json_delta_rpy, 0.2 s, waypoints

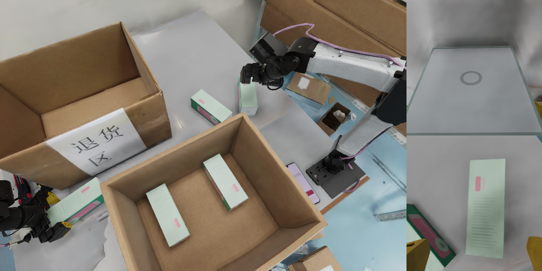R 384 -369 183, 53 -14 -84, -47 -87 -15, 83. L 334 427 51, 5 -34 -94, 99 16 -1, 94. Camera 10 86 777, 40 -24 -88, -52 -86 0

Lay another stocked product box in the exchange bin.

{"right": {"position": {"x": 9.5, "y": 1.3, "z": -29.7}, "rotation": {"roll": 2.7, "pitch": 1.9, "yaw": 1.4}, "grip": 0.88}, "left": {"position": {"x": 0.1, "y": 0.0, "z": 0.1}, "rotation": {"roll": 0.1, "pitch": 0.0, "yaw": 0.0}, "grip": 1.00}}
